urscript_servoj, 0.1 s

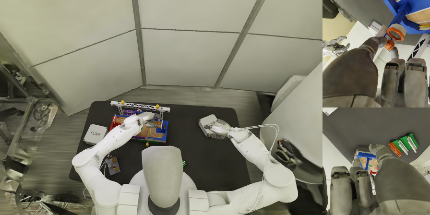R joints 145 -61 -76 97 -99 -29 27, 465 -274 219, 32 26 -91, -70 -58 -41, 34, tips -51 -69 198, -47 -110 198, -28 -73 99, -8 -77 94, 10 -84 84. L joints 62 -44 24 90 -83 12 -10, 522 51 172, -1 -64 -77, 100 -2 1, 16, tips -47 80 191, -46 105 190, -28 77 99, -7 79 94, 11 85 83. Camera -85 15 1320, 54 2 -84, 7 -100 2
servoj([2.5275, -1.0579, -1.3314, 1.6990, -1.7196, -0.5149, 0.4705]) # right
rq_move(164) # right
set_thumb([-0.051, -0.069, 0.198]) # right
set_index([-0.047, -0.110, 0.198]) # right
set_middle([-0.028, -0.073, 0.099]) # right
set_ring([-0.008, -0.077, 0.094]) # right
set_little([0.010, -0.084, 0.084]) # right
servoj([1.0751, -0.7715, 0.4106, 1.5702, -1.4456, 0.2113, -0.1832]) # left
rq_move(213) # left
set_thumb([-0.047, 0.080, 0.191]) # left
set_index([-0.046, 0.105, 0.190]) # left
set_middle([-0.028, 0.077, 0.099]) # left
set_ring([-0.007, 0.079, 0.094]) # left
set_little([0.011, 0.085, 0.083]) # left

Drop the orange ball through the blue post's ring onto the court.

rq_move(160) # right
servoj([1.0670, -0.7637, 0.4034, 1.5566, -1.4551, 0.1995, -0.1710]) # left
rq_move(255) # left
